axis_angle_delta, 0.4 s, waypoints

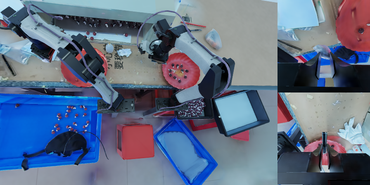R 234 -71 118, 2 12 -99, 99 -17 0, 11. L 229 502 125, 12 3 -99, -44 -90 -8, 24. Camera -116 205 827, 23 -20 -95, -6 -98 19

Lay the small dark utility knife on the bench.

right position: -0.3 10.0 -5.8; rotation: -0.08 -0.02 1.00 24.0; gripper: 0.0
left position: -2.8 6.7 -5.6; rotation: -0.34 0.18 0.92 8.7; gripper: 0.0
